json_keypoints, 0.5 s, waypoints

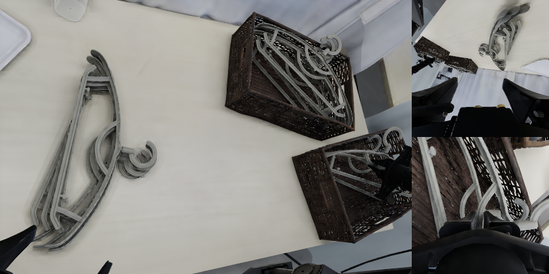R 276 -656 122, 49 -21 -85, 78 -34 53, 13. L 133 183 246, 60 -57 -57, 50 82 -28, 99. Camera 162 206 684, 26 -45 -85, -8 -89 45
{"right": {"points": [217.9, -630.6, 224.0, 263.7, -650.3, 113.6, 289.0, -661.4, 130.9]}, "left": {"points": [61.0, 251.2, 314.0, 163.0, 231.9, 229.4, 103.1, 134.9, 262.7]}}

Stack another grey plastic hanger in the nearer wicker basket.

{"right": {"points": [213.3, -660.1, 174.0, 261.9, -659.9, 63.9, 277.9, -667.9, 72.7]}, "left": {"points": [61.0, 251.2, 314.1, 163.1, 232.2, 229.3, 102.7, 134.4, 263.0]}}
